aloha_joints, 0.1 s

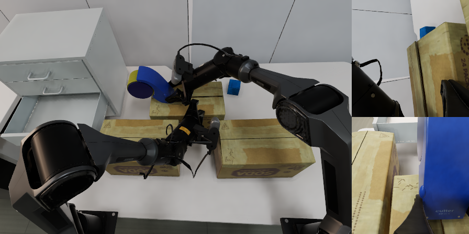R joints 25 133 -105 59 54 -93, 413 82 190, 1 81 -59, 100 -2 -1, 58. L joints -60 113 -47 -42 -39 106, 340 -21 165, 81 -41 -42, -42 10 -90, 0. Camera -11 9 705, 53 8 -84, 3 -100 -8
[-1.054, 1.966, -0.824, -0.729, -0.673, 1.853, 0.00, 0.437, 2.316, -1.837, 1.032, 0.942, -1.630, 0.58]

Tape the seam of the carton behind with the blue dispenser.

[-1.052, 1.962, -0.834, -0.753, -0.636, 1.878, 0.00, 0.489, 2.386, -1.951, 0.991, 0.922, -1.544, 0.17]
